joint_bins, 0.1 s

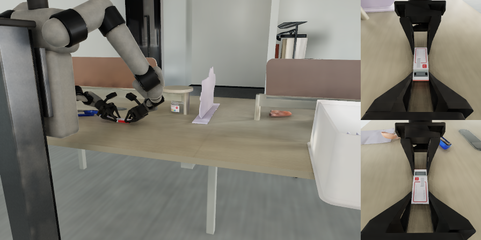R joints -22 25 -39 -74 2 -4 -60, 463 15 16, -4 82 -58, 100 6 0, 36. L joints -24 37 -42 -72 13 -13 -58, 460 85 14, 4 -82 -57, -100 -4 0, 34. Camera -676 -784 389, 88 39 -26, 40 -92 0

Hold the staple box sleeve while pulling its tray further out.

128 128 128 128 128 128 128 93 128 129 128 128 128 127 127 86
